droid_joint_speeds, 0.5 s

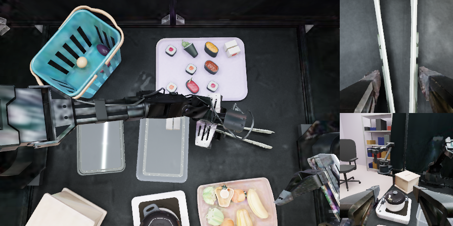R joints 21 -56 70 1 -14 0, -108 -197 300, -37 93 0, 93 37 3, 55. L joints 13 42 -11 -44 27 63, 78 -154 27, -17 -65 -75, -97 25 0, 33. Camera -4 -1 707, 18 1 -98, 1 -100 -1

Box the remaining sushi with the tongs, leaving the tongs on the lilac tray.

[0.00, 0.00, 0.00, 0.00, 0.00, 0.00, 0.00, 0.08, -0.24, 0.40, -1.78, -0.04, 1.74, 0.44]
